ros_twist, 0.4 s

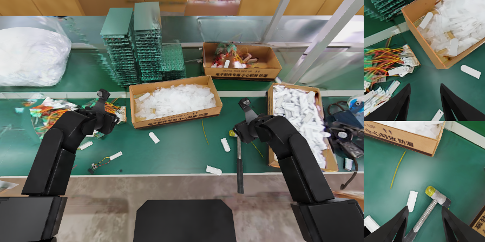R 504 -203 140, 48 19 -86, 47 -88 6, 47. L 539 285 152, 59 -17 -79, -37 -92 -8, 42. Base. Camera 219 23 682, 50 -1 -87, 0 -100 1

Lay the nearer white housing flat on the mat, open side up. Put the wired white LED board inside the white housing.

right_twist: {linear: {x: -0.144, y: 0.098, z: -0.033}, angular: {x: -0.44, y: 0.66, z: 0.98}}
right_gripper: {position: 0.048}
left_twist: {linear: {x: -0.130, y: 0.015, z: -0.047}, angular: {x: 0.35, y: 0.75, z: -0.83}}
left_gripper: {position: 0.042}
cmd_vel: {linear: {x: 0.000, y: 0.000}, angular: {z: 0.000}}
